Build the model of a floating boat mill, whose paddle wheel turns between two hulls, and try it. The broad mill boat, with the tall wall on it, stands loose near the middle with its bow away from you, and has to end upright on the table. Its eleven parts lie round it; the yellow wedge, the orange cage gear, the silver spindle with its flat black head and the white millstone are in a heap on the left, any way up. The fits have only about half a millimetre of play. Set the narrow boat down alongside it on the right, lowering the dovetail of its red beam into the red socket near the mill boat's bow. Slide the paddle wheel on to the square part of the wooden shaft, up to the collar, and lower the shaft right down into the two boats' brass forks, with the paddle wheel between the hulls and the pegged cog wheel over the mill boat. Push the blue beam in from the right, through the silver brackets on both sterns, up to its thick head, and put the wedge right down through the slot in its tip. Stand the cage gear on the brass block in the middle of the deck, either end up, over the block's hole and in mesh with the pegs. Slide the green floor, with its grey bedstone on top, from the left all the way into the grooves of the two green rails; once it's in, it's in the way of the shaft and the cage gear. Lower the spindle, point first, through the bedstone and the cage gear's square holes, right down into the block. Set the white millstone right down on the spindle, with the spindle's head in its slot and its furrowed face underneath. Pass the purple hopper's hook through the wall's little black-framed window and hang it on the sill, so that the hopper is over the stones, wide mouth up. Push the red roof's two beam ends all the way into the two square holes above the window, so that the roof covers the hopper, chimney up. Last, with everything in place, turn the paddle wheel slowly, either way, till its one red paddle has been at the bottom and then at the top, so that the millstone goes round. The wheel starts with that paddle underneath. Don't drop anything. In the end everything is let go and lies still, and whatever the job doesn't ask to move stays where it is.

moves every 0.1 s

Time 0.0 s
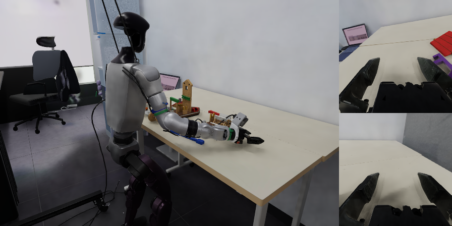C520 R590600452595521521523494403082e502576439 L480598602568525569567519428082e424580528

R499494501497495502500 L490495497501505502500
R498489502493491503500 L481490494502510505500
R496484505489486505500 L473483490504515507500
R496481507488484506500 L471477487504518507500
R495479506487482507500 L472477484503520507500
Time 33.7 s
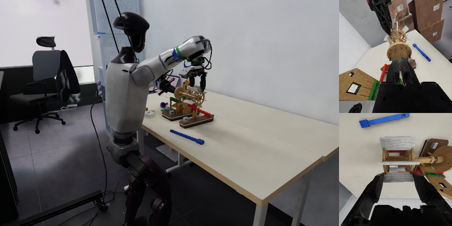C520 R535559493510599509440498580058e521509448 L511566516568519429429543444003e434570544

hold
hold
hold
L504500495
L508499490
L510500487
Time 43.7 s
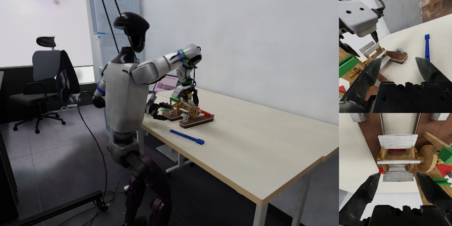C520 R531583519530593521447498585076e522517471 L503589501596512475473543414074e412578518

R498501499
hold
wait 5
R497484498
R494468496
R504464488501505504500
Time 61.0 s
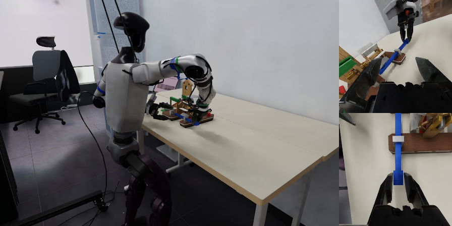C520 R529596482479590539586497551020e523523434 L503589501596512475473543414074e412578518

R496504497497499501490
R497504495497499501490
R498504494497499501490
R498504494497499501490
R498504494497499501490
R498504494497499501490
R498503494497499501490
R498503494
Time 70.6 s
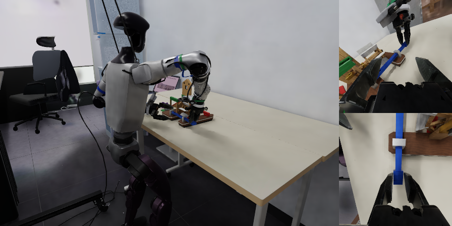C520 R527597485482595524584502555020e525521443 L503589501596512475473543414074e412578517

R500499503
R500499503
R499500504
R499499504
R499499504
R498499504
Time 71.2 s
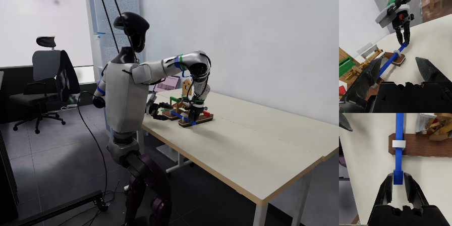C520 R526597486482595524584503555020e525522443 L503589501596512475473543414074e412578517

R498499505500499499490
R499499505
R500499505
R499499506501500499490
R498499506
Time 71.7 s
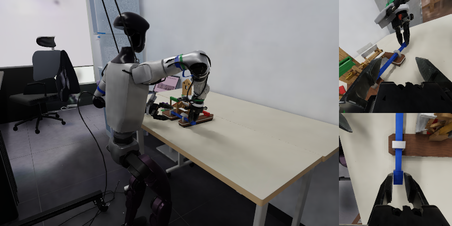C520 R526597486482596523584503554020e526521444 L503589501596512475473543414074e412578517

R498499507
R497499508
R497499509501499499490
R496499510
R497499508
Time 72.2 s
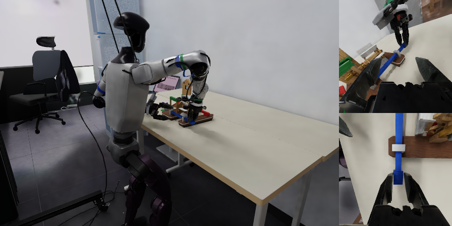C520 R525597487483596522585503553020e526521445 L503589501596512475473543414074e412578517

R498499506
R499499505
R499499505
R499499505
R499499505
R498499505
R499499505
R499499505
R499499505
R499499505
R499499505
R498499505
R498500504502499499490
R499500504502500499490
R498499505
R497499505
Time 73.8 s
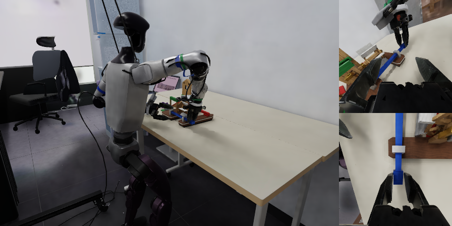C520 R525597488484596522585502553020e526521446 L503589501596512475473543414074e412578517

R497499505
R498499504
R499499502
R499499502
R499499502
R499499502
R499499502
R499499502
hold
R497499504
R495499507
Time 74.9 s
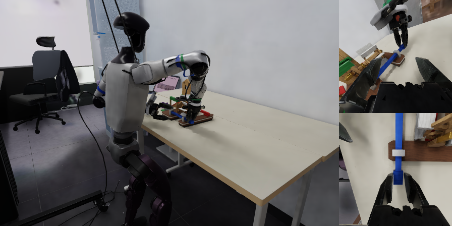C520 R524597490484596524585501553020e526521447 L503589501596512475473543414074e412578517

R494499509500500499490
R494499506
R497500502
R497500502
R496500503499501500490
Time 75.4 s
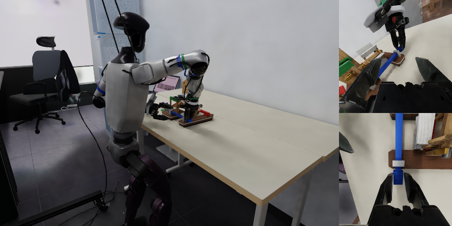C520 R522597493485596524585499553020e526521450 L503589501596512475473543414074e412578517

R497500503
R497499502
R498499502
R498499502
R499500502
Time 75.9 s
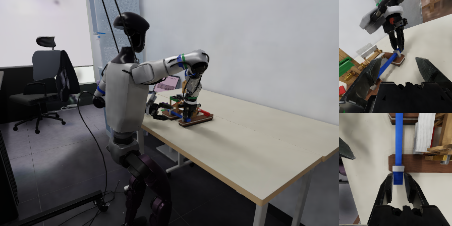C520 R521596495486596524585499553020e527521451 L503589501596512475473543414074e412578517

hold
hold
hold
hold
R500499500499501500520
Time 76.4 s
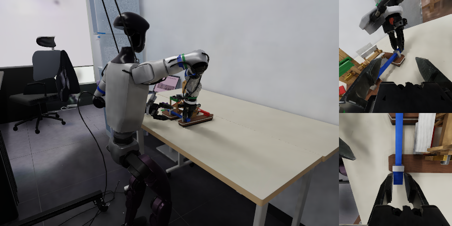C520 R520596495485596524585500553022e527521452 L503589501596512475473543414074e412578517

R500499500499501500520
R502501497499501499514
R503504493497502499500
R502504494
R501503494
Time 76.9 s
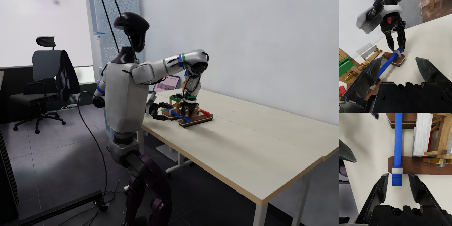C520 R520596496486596524585499553039e527521452 L503589501596512475473543414074e412578517

R500502497
R500501498
hold
hold
hold
R501485497501500501500 L498499507504502503477
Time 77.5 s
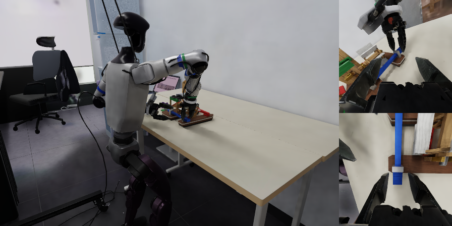C520 R520596495486596523585500552039e526521451 L503589501596512475472543414069e412577518

R502471495 L495499514508505506477
R502469498507501504500 L493497522513508508487
R501477502513501507500 L492496527514509509500
R501483507519502509500 L492495529515509510500
R502485511520501508500 L492495530515509510500
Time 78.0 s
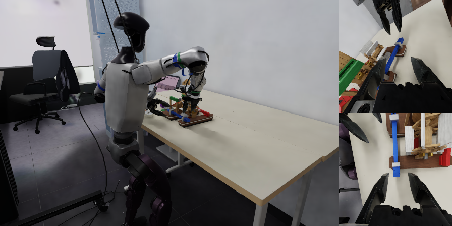C520 R522586494479590539588500547039e524518441 L499589509589531466454554429052e411572529

R503485513521501508500 L492495531516509510500
R504484513521502508500 L491495531516509510500
R504483512522502508529 L491494531516509510500
R503482512522503508529 L492494532517508510500
R504482512522503508516 L492494532517508510500
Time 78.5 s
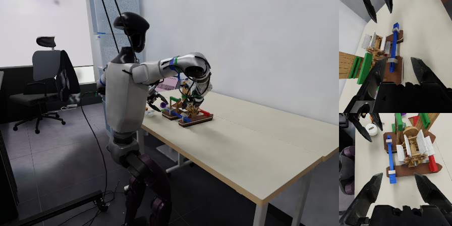C520 R523582497472571564591499541066e522522433 L494589520575554463434559453052e412563540

R504481513522503508500 L491494532517508509500
R505480512522503508500 L491494533517509509500
R505480512522504508500 L491494534517509509500
R506480511523504508500 L492494533517509509500
R506480511523504507500 L491494533517508510500
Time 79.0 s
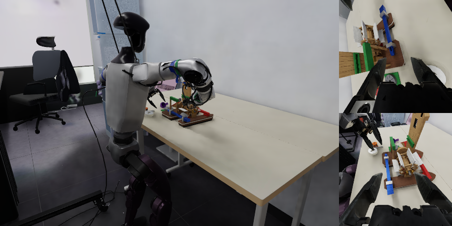C520 R524578500468548582594501535067e522527432 L489589530560572466420556478052e414554547

R506479511523504507500 L490494532518508509500
R506478510522504507500 L489495532518508509500
R506480509520504507500 L489495531518509509500
R506482507518504505500e501517500 L489495532519509509500
R505487505512502503500e500512499 L487496530519509510500
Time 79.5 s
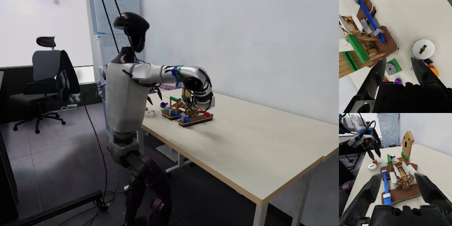C520 R526573504470519594595504529067e523534433 L483589541541589479410543508052e416547551

R504489503507501500500 L486496530519508510500
R503490504504500498500 L486496528519508509500
R501494502 L485497526519508509500
R502495501 L483497523519509509500
R501495501 L481498520519509509500
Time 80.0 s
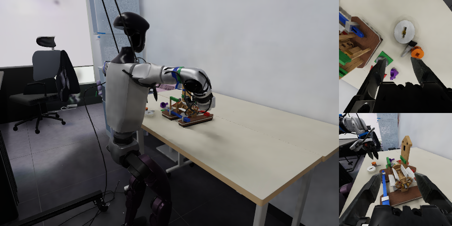C520 R526571504471515594596503529067e523535433 L474590548523597497408523531052e417542552

R501496501 L482498514518508508500
R501498500 L485499510516507506500
L489498509513505504500e496483498
L493496510510502502500e498484498
L496496509508501501500
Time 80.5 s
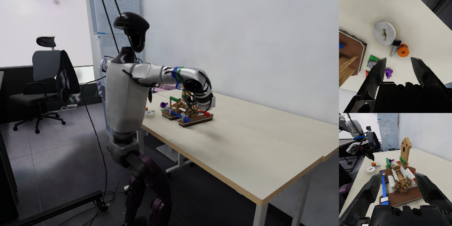C520 R527571504471514595596502529067e523535433 L466592549512599511410507544052e415536551

L497497507507501500500
L496497508508501500500
L496497508508501500500
L499495508508501499500
L501494509507501499500
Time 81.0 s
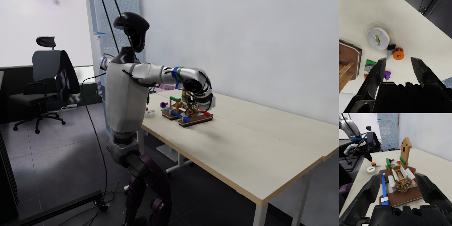C520 R527571504471514595596502529067e523535433 L462593548509598516412500548052e414533550

L503494510506500498500
L505494510505499498500
L505494510504498498500
L506494510504498498500
L504495509503498498500
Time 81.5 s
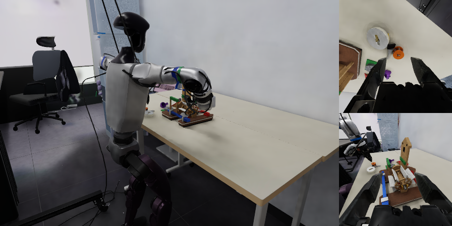C520 R527571504471514595596502529067e523535433 L462593549510598518413500549052e414533550

L504496508503499498500
L502497506
L502498503
L501499501
hold
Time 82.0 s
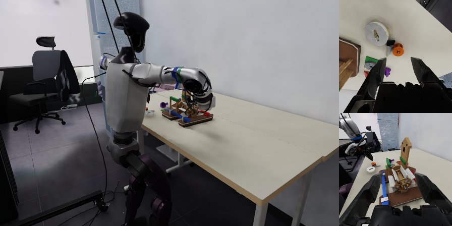C520 R527571504471514595596502529067e523535433 L463592550511597520412500548052e414533550

hold
L501508503500496500500
L501516505500493500500
L501522506500494501500
L499522506501497502500
L499520505
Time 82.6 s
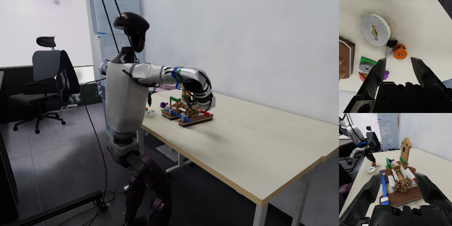C520 R527571504471514595596502529067e523535433 L465599552511597521409501542052e415541551

L498518504
L499511502
L500505500
L500501499499501500469
L500501498499501500469
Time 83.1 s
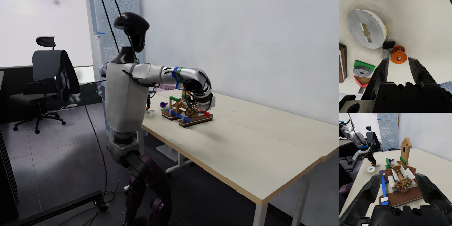C520 R527571504471514595596502529067e523535433 L464602554509597522409500541037e415544551

L500501498499501500481
L500500498500501500488
L499501498499501500488
L500500498499501500488
L499496498
L499491498
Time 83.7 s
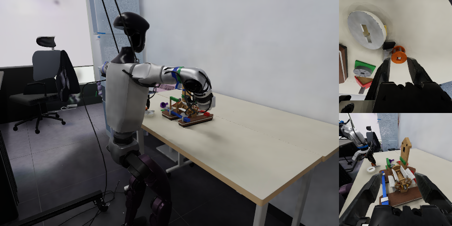C520 R527571504471514595596502529067e523535433 L464602553509597521409500542034e415543551

L499482498
L501476499
L501482499
L502492498
L502497499
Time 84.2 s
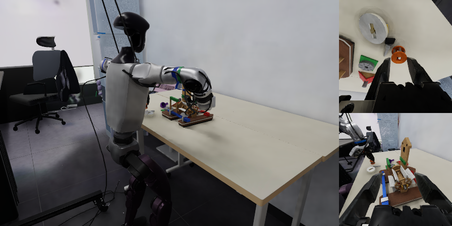C520 R527571504471514595596502529067e523535433 L464596553510597521409500542034e415538551

hold
hold
hold
hold
hold
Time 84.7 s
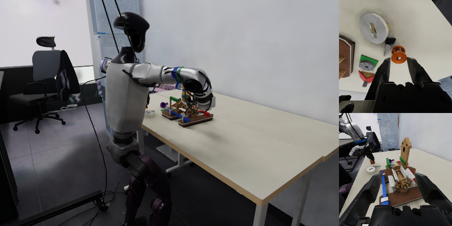C520 R527571504471514595596502529067e523535433 L464596553510597520409500542034e416538551

hold
L510489499500498500490
L519478496
L529467493499496500490
L529463493499494503490
L533461492498494503490e544467514
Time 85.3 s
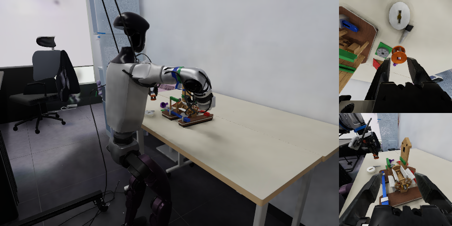C520 R527571504471514595596502529067e523535433 L479579551517596524409505542034e427539555

L529465492498492505490
L528475489495492508490
L531477490495491507490
L532484494497491506490
L533491496498491504490
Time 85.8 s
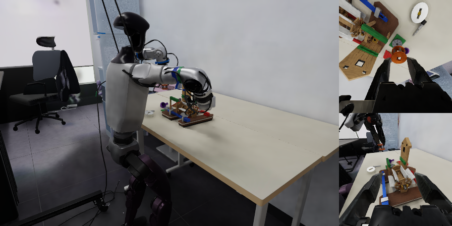C520 R527571504471514595596502529067e523535433 L495565546511597523407502536034e446523555

L534493498499492502490
L534503499500493500490
L534513500500494500490
L524512503501495499490e521495490
L518514506502495498490e513494492
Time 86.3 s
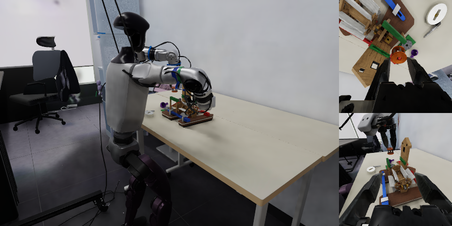C520 R527571504471514595596502529067e523535433 L508569544507597523405500530034e460522551

L512519505502496499490
L509516502
L509513503502498498490
L510512504502498497490
L510512504502499498490e508498495
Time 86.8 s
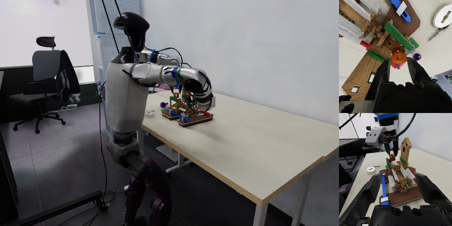C520 R527571504471514595596502529067e523535433 L511577543506597522404499528034e464523549

L510509505502499498490e507495494
L507508503
L506507502
L507505503
L507505503
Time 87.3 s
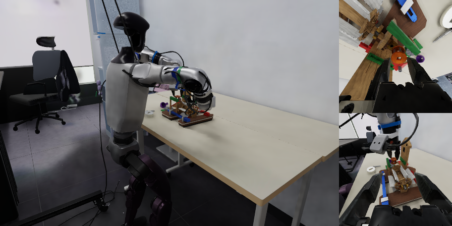C520 R527571504471514595596502529067e523535433 L512582543505597522404499528034e466523548

L507505503502499498490
L507504503502499498490
L506501504502499498490
L506498505503499498490
L505497505503499498490
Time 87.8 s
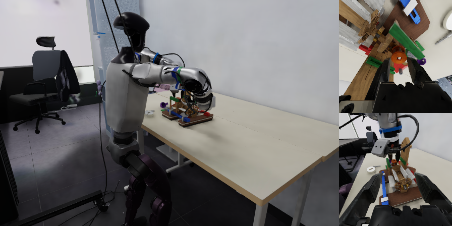C520 R527571504471514595596502529067e523535433 L513584543505597522404499527034e467525547

L505497505503499498490
L504496505502500498490
L504496505
L503497503
L503497502
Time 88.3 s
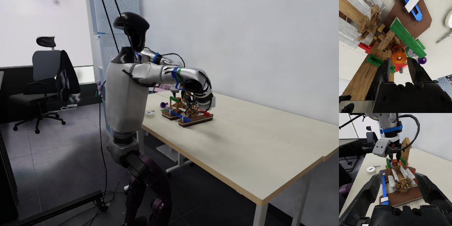C520 R527571504471514595596502529067e523535433 L514584544506597523404500527034e467525547

L502498501
L501498501
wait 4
L501501498500499500490
L501501495
L502501494500498501490
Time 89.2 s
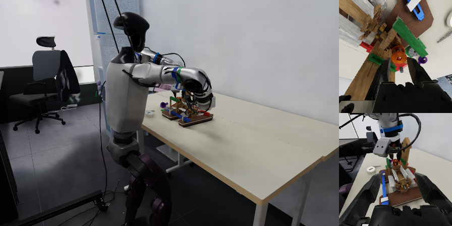C520 R527571504471514595596502529067e523535433 L514584543507597524404500527034e468524547

L502502493
L503502492499498501490
L503501493498497501490
L502502494498497501490
L502502495
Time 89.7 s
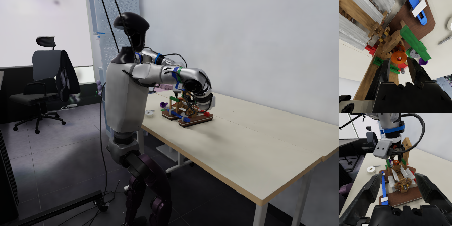C520 R527571504471514595596502529067e523535433 L516584541506597525403499525034e470525545

L500502496e502496497
L499502497e501496498
L499502498
L498503498
L499502498
